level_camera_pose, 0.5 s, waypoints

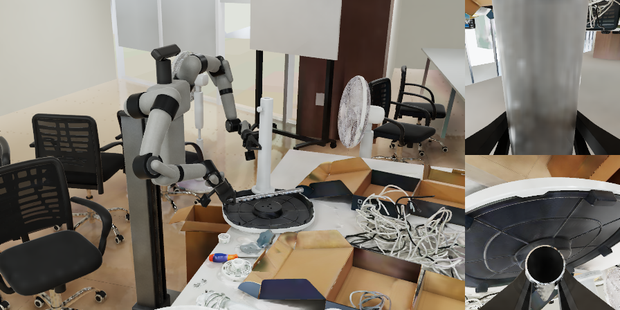R -1 866 1806, 42 81 40, -35 -26 90, 22. L 140 669 1943, 58 15 -80, 81 1 59, 51. Camera 965, 0 34 94, 100 0 0
R500716701542581540465474590022 L535667736558515420581501559051

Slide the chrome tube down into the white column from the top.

R501700693544581539466475591000 L535667736558515420581501559011
